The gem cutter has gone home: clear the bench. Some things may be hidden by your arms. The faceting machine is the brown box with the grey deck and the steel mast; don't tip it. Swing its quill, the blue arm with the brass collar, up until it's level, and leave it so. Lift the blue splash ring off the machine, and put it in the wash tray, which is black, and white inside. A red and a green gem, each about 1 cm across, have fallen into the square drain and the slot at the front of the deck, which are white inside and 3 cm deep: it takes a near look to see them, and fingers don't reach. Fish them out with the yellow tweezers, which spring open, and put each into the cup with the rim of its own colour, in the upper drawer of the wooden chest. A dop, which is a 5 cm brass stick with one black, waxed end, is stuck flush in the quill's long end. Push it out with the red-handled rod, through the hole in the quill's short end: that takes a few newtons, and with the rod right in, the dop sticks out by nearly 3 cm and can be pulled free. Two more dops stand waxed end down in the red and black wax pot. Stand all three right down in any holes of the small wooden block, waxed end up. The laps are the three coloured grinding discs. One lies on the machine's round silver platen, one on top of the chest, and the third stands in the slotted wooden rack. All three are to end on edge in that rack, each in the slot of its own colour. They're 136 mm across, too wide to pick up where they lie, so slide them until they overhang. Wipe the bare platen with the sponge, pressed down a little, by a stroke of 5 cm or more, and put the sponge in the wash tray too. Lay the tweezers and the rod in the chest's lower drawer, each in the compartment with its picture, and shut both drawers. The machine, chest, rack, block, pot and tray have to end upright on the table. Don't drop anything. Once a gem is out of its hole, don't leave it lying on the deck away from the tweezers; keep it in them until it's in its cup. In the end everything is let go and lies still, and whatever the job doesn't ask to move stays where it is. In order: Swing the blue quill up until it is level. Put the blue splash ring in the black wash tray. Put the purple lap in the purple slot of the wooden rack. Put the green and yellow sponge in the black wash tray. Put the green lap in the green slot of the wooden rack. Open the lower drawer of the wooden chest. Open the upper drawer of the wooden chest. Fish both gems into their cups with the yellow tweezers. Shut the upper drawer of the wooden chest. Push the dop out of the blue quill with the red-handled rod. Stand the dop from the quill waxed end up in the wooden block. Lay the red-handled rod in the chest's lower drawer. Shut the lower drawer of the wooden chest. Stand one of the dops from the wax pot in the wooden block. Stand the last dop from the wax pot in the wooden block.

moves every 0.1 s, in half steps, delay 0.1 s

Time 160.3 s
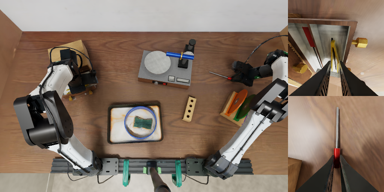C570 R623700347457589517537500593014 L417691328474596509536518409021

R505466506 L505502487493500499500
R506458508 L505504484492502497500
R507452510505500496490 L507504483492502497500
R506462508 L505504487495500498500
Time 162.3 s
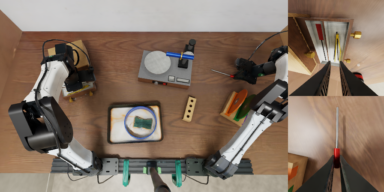C570 R623694347457589517537500593014 L418681327474596508536517408021

L500496504
L502498504
R499504498
hold
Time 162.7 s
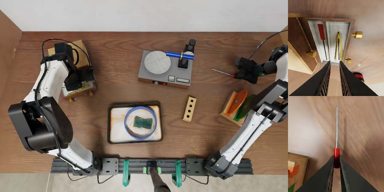C570 R623692347458589518537499593014 L417681328474596508536518409021

R499504498
R499504498
R499504498
R499504498
R499504498
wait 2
R499504498
R487480491507500501490 L509492513506492495500
R471458483513496500490 L518484527513486489500
R456422484533492495490 L536472547522474480500
R448394494554488491490 L552470557528462471500
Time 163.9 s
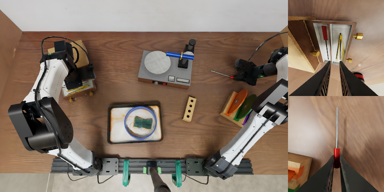C570 R621691344459589520537496593014 L419678330475596511538520410021

R435388499567484492490 L571470568532450457500
R426400499572480493490 L583474569532440447500
R420424497571478494490 L592482569527436438500
R418440496570476497490 L598492568522434431500
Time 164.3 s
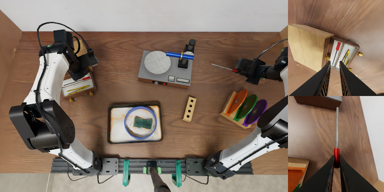C570 R615673345468579552528456585014 L428669341487596526559529425021

R418452496568476498490 L602502566517436425500
R420460495566476499490 L604504567514436424500
R424472495560476500490 L607500563508438420500
R429484497554478500490 L610496562503440416500
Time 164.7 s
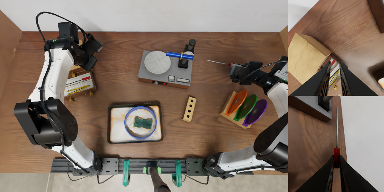C570 R605662347468553579512420559014 L443665352508592539585514448021

R438492497540482505490 L611496557495442413500
R445498498529484506490 L611496550490446411500
R453496501515490508490 L614496542483452410505
R457498503504494509490 L616494537477456409505
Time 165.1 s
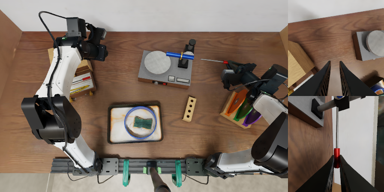C570 R597659348463531588503406535014 L459661361531582549594481472022

R468502502497498508490 L614496529470460408500
R481500503 L616496523463466407500
R496502500 L614502511452472408500
R500506500 L613508503446478408500
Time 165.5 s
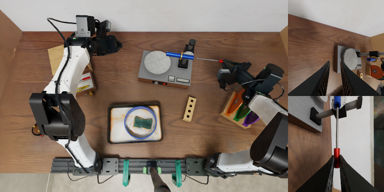C570 R592658349460529587504406533014 L474656367551568553584447487025

R500508500 L610514493441484411500
R500508500 L607520483434488415500
R500508500 L603542469424496417500
R500506500 L600560462416502421500
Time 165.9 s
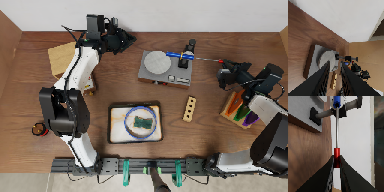C570 R592658349460529587505406534014 L494649370575546548550414505025

R500504500 L588572457414508429500
L577574453414512438500
L563566456425512452500
L553560458436512465500
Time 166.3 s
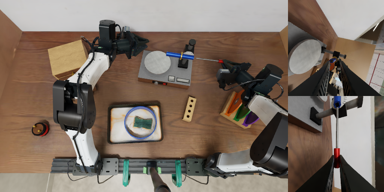C570 R592658349461529587506406534014 L508651367590528534519406529025

L540554467452508479500
L532552475465506488500
L521554483474502493500
L512556488479500497500
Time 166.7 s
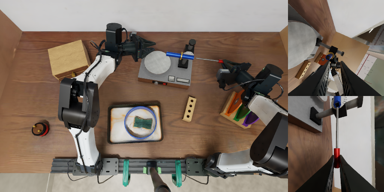C570 R592658349461529587506406534014 L514651364594523527510409541025

L504560489478500500500
L501558493480500501500
L499558494482500500500
L499558494483500502500
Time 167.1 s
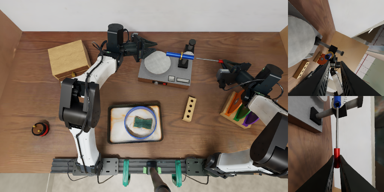C570 R592658349461529587506406534014 L516651363594521526508410543025

L499558494485500501500
L499556494485500501500
L499550494487500500500
L500528496491500500500
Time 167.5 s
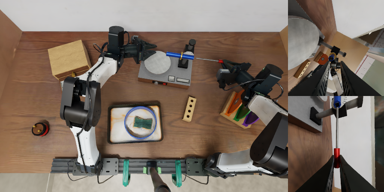C570 R592658349461529587506406534014 L516656363594523526508412548025

L501506497
L501496497
L501496497
L501496497
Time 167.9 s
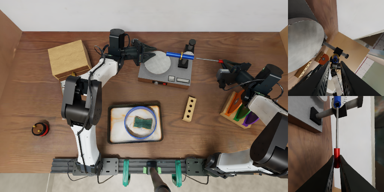C570 R592658349461529587506406534014 L516659362594524525508414550025

L499494498
L500494500
L500494500
L500494500
L500494500
L500496500
R496502502 L500496500
R490502503 L500496500
R488502503 L500496500
R490504503498500501490 L500496500
R495502503 L500496500
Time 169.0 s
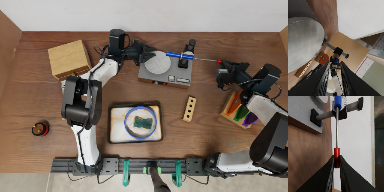C570 R590658349460529587505406534014 L516659362594524525508414550025

R495502503499500503490 L500496500
R493500504 L500496500
R488502503497500504490 L500496500
R488504503 L500496500
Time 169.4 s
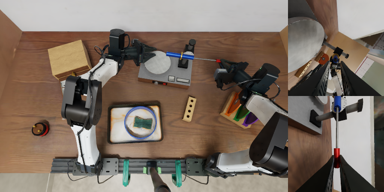C570 R589658349459529587505406533014 L516659362594524525508414550025

R487504502 L500496500
R489502501
R494502501
hold
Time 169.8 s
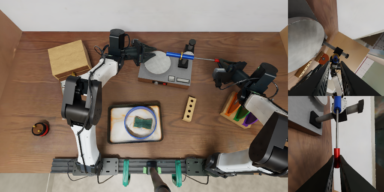C570 R588658350459529587505406534014 L516659362594524525508414550025

hold
hold
hold
hold
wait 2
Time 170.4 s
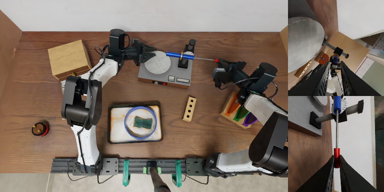C570 R587658350459529586505406534014 L516659362594524525508414550025

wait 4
R493502499
R484502499
R475502499
R469500500501500497490
R465496502
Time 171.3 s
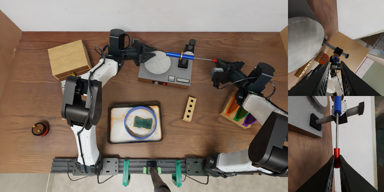C570 R586659350459529586506407535014 L516659362594524525508414550026

R462496501502502495490
R459496502
R453496503
R449498505
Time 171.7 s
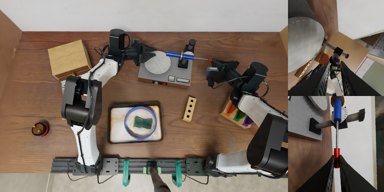C570 R581659351460529587506406535014 L516659362594524525508414550026

R444498508
R445498507
R447498506
R451498504
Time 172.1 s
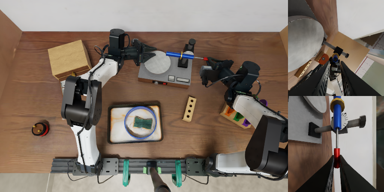C570 R575659352462530588506406535014 L516659362594524525508414550026

R453498503
R454500502
R456500501
R460500500502496499490
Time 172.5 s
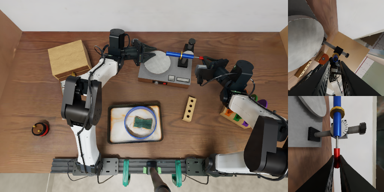C570 R570658353463530588505406534014 L516659362594524525508414550026

R460500500
R469500500
R478500500
R486500498
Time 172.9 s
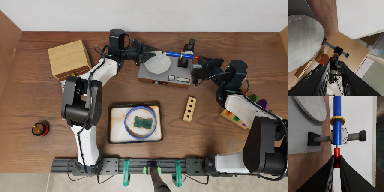C570 R566658354462530588505406534014 L516659362594524525508414550026

R488500499
R490500498
R490500498
R490500498
R490500498
R493500499
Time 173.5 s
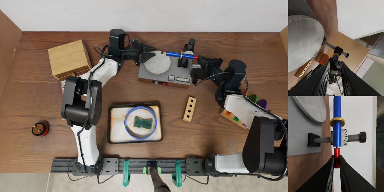C570 R565658354462530588505406534014 L516659362594524525508414550026

R495502498
R495500498
R495502498
R495502498
R495500498
R495502498
R495502498
R496502497
R496502497
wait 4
L505500497
L512500497
L522500494
L526500494
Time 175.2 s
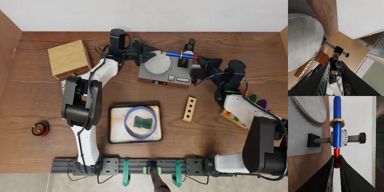C570 R564658354462529588505406533014 L517659362594523524509413549026

L531502496
L530504498497494499500
L527504500496492500500
L522512500492492502500
